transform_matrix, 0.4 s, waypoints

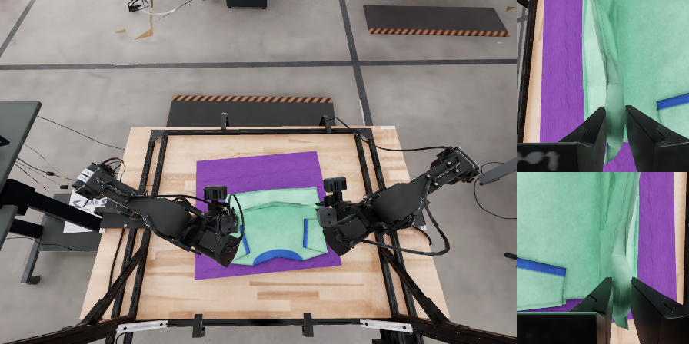R -53 -166 251, 39 44 -80, 87 9 48, 11. L -71 90 250, 44 -45 -78, -88 -6 -46, 12. Camera -253 8 928, 42 0 -91, -1 -100 -1
right matrix: -0.290 0.872 0.394 -0.053 0.891 0.095 0.445 -0.166 0.350 0.480 -0.804 0.251; gripper: 0.011
left matrix: -0.165 -0.884 0.438 -0.071 -0.892 -0.056 -0.449 0.090 0.422 -0.465 -0.778 0.250; gripper: 0.012

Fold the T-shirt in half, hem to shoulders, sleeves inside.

right matrix: -0.299 0.855 0.424 -0.077 0.890 0.091 0.446 -0.167 0.343 0.511 -0.788 0.243; gripper: 0.000
left matrix: -0.179 -0.866 0.466 -0.094 -0.894 -0.054 -0.445 0.087 0.411 -0.497 -0.765 0.242; gripper: 0.000
